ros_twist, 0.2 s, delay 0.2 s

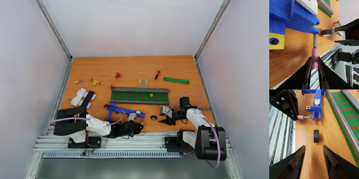R 147 -188 51, 10 74 -67, 99 -16 -3, 45. L 91 -51 37, 32 -69 -65, -18 -71 68, 13. Camera -173 -9 944, 52 0 -85, 0 -100 0

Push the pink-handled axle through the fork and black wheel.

right_twist: {linear: {x: 0.006, y: 0.020, z: -0.016}, angular: {x: 0.01, y: -0.02, z: -0.01}}
right_gripper: {position: 0.045}
left_twist: {linear: {x: 0.000, y: 0.000, z: 0.000}, angular: {x: 0.00, y: 0.00, z: 0.00}}
left_gripper: {position: 0.000}
